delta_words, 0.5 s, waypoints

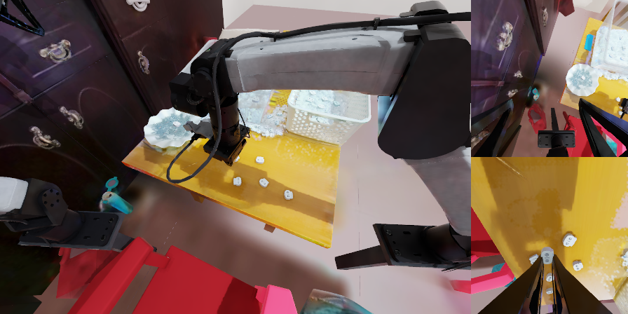R -26 375 264, 2 100 0, 51 -1 86, 15. L -425 106 385, 1 87 50, 100 2 -5, 98. Camera 424, -3 81 59, 100 3 0

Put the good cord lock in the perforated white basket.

R right 158 up 113 away 103 tipaway 5 ccw 4 tipleft 11 close 5
